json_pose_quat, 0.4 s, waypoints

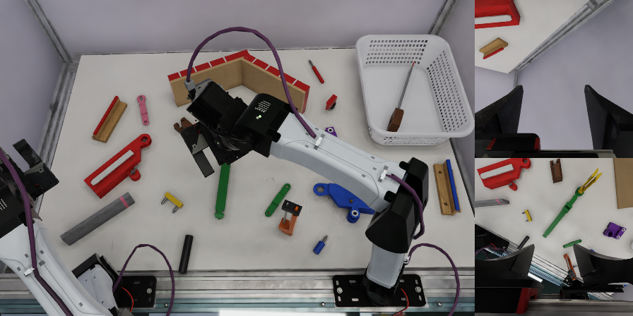R 239 38 221, 47 32 -82, 56 -83 0, 89. L 147 434 250, 58 49 -65, -65 76 0, 89. Camera -177 -14 929, 50 3 -87, 0 -100 -3
{"right": {"position": [0.239, 0.038, 0.221], "rotation": [0.086, -0.914, -0.277, -0.285], "gripper": 0.089}, "left": {"position": [0.147, 0.434, 0.250], "rotation": [0.396, -0.312, 0.852, 0.144], "gripper": 0.089}}

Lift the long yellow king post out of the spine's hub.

{"right": {"position": [0.281, 0.128, 0.225], "rotation": [0.168, -0.839, -0.392, -0.338]}}
